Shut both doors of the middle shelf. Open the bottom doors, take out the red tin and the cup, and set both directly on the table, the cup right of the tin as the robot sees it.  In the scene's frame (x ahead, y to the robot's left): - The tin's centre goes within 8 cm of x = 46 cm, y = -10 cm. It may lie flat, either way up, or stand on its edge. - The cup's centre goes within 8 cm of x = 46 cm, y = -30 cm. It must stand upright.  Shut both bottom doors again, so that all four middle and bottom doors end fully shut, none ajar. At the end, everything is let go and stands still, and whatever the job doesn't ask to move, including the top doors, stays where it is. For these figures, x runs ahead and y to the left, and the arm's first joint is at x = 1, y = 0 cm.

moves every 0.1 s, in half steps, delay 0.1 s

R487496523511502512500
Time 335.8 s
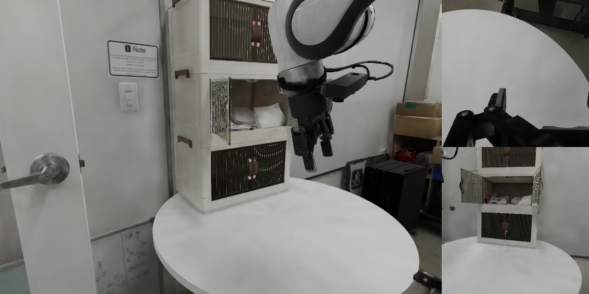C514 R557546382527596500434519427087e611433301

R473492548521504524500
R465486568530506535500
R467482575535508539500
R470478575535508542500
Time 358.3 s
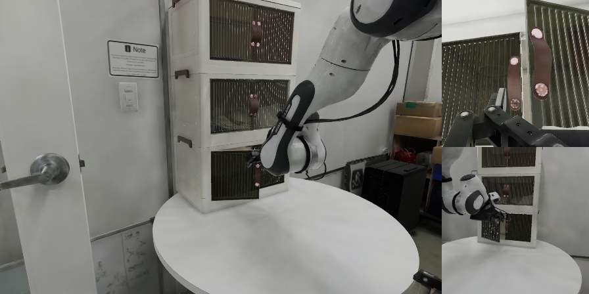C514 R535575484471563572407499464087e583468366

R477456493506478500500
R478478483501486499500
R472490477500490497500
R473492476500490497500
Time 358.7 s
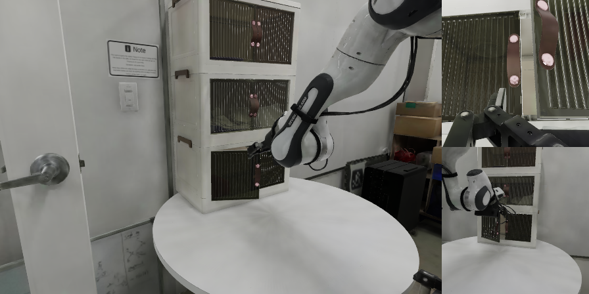C514 R536568486465560572410499457087e591466369

R479492478500492497500
R482492481498492496500
R485492481498492496500
R485492481498492496500
R485492481498492496500
R485492481498492496500
R485492481500492497500
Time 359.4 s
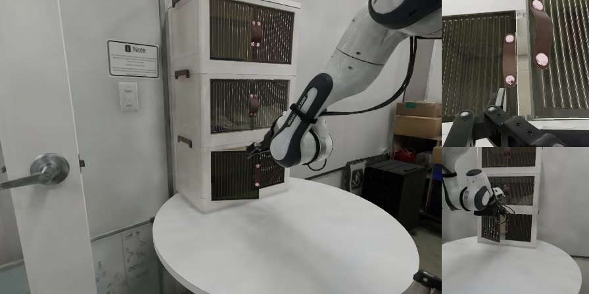C514 R534568486464560571410498456087e591466368

R488492484500494497500
R495492488
R499496489
R499496489
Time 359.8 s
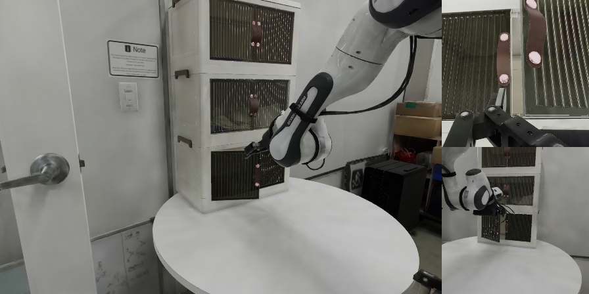C514 R533568485463560571411499454087e591466368

R499496489
R499496489
R499496489
R499496489
R502498489
R501500490
R503500494
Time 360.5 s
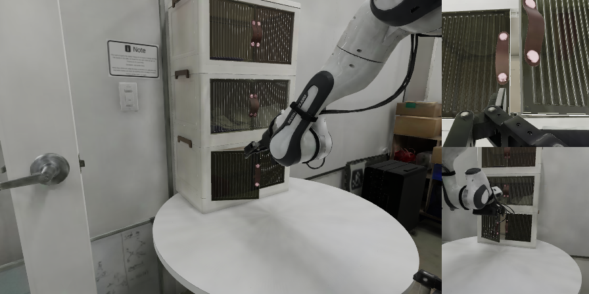C514 R532567484463561570412499453087e591465368

R501502496
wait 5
R491498510500498500500
R481496521500494500500
R473494533500492500500
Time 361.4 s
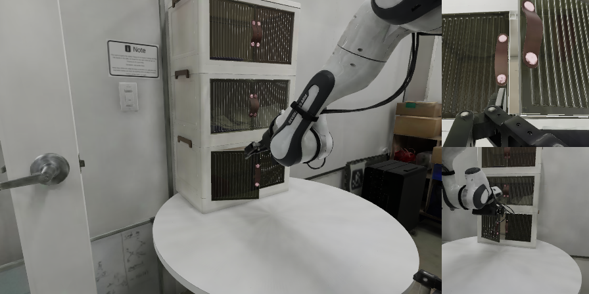C514 R532567483462561570412500453087e592465367

R468490544501492501500
R465494536501494501500
R457502523503494503500
R463510493502494504500
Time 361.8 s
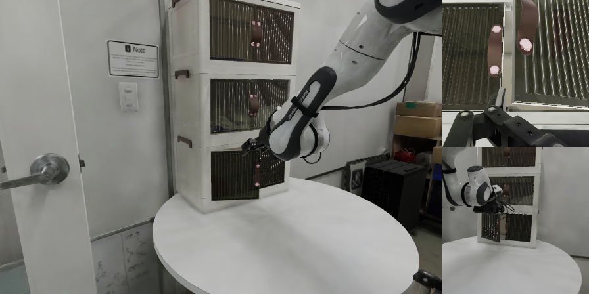C514 R529565485460562568414500449087e593465368

R470514468500494503500
R474514442
R471510412
R472506421
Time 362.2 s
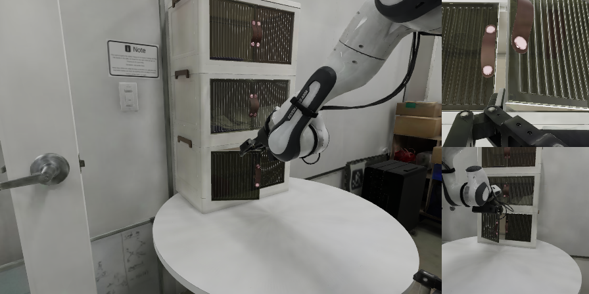C514 R527565482459562567415500448087e593464367

R500500500500500500500
R500500500500500500500
R508498515
R506500514
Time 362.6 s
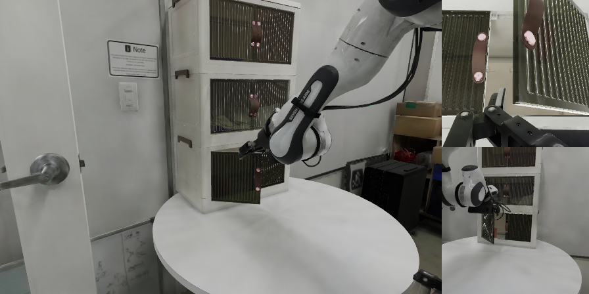C514 R526566478458563566416500446087e593463366

R502500513
R501500511
R501500511
R497500503
R493500493503502503500
R489500485
R486500477504502504500
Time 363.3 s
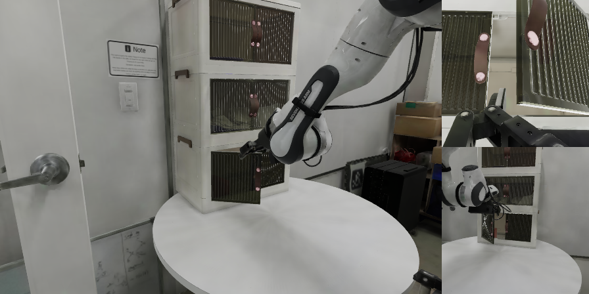C514 R526566478458563566416500446087e593463366

R484498456502502504500
R487496437
R483492417499502501500
R479490403497502500500
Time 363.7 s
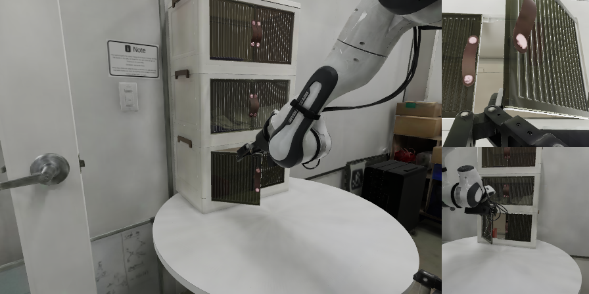C514 R523567472457562565417500445087e591462364

R484488416
R480488415497502497500
R477488418497500497500
R476490422
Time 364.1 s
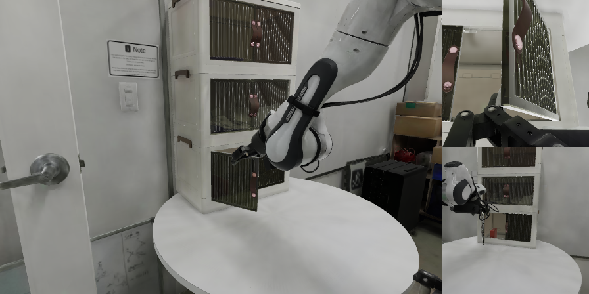C514 R518567460456564562418499443087e587457358

R468492422499498499500
R461492424500496497500
R458494427501494499500
R450494433501492499500
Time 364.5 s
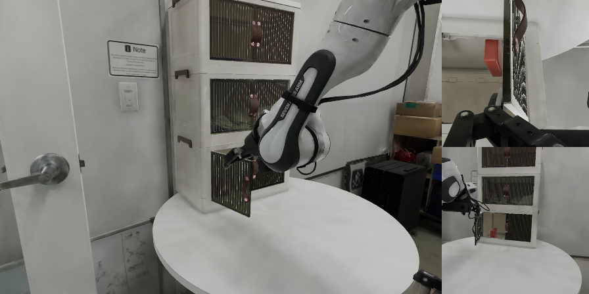C514 R511566448454566559420498440087e584454353

R443494438503490500500
R443494446503490500500
R437498451503490500500
R431500454504490501500
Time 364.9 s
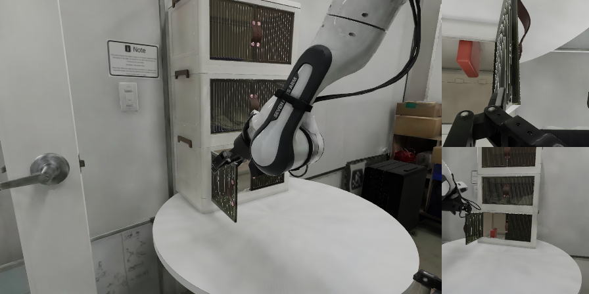C514 R501566439450567556425499434087e581453349

R433500461504490501500
R480498463503496500500
R525498466499502499500
R557498470497506497500
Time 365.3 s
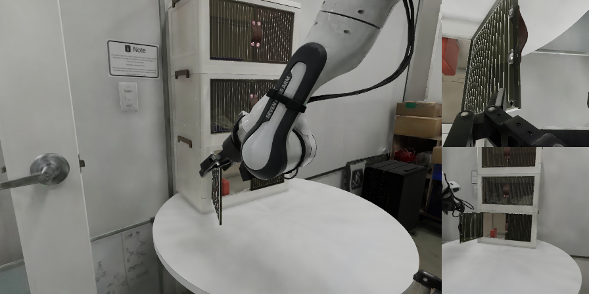C514 R493566431447567552429499430087e578452347

R583498489497512497500
R594496506499516499500
R602498522499520499500
R579498523500516500500
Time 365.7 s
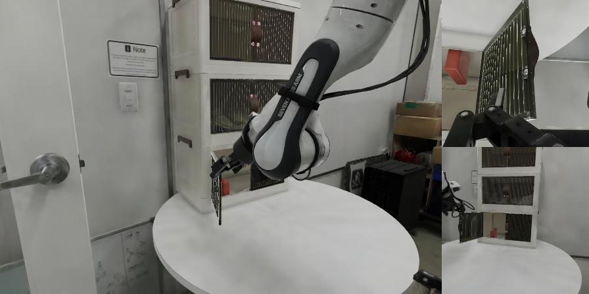C514 R503568430451570553426500432087e581450345

R575500530500518500500
R574502537499518501500
R582506547499520501500
R569504540500518503500
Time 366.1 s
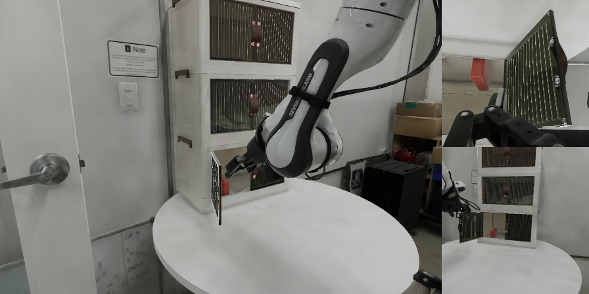C514 R514569434456571555422500437087e585449346

R554506554502516504500
R539510567503516506500
R530514583505516507500
R517516577505512507500
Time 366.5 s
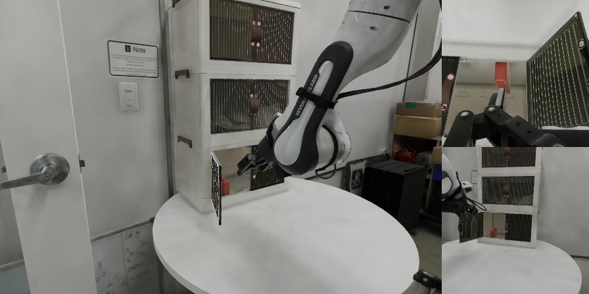C514 R523570441460571558418501443087e587449348

R503522589506512508500
R491526597506510508500
R484528610509510508500
R484526596509508508500
